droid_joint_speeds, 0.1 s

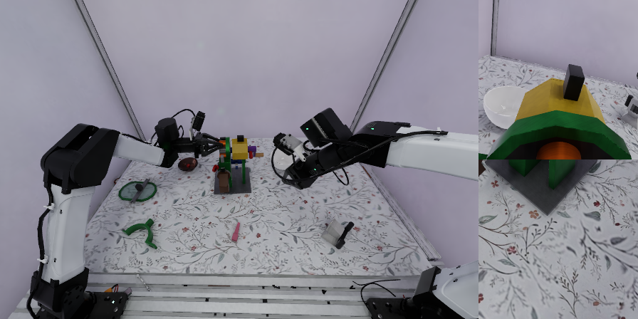R joints 42 86 71 -39 0 -4, 297 -137 197, 41 39 -83, 71 -70 2, 48. L joints -18 129 80 48 69 -12, 455 90 200, 6 -100 -1, -97 -6 23, 26. Camera -74 2 598, 74 3 -67, 2 -100 -2

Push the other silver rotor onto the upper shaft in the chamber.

[0.00, 0.00, 0.00, 0.00, 0.00, 0.00, 0.48, -0.01, 0.00, 0.02, 0.00, 0.00, 0.00, 0.46]
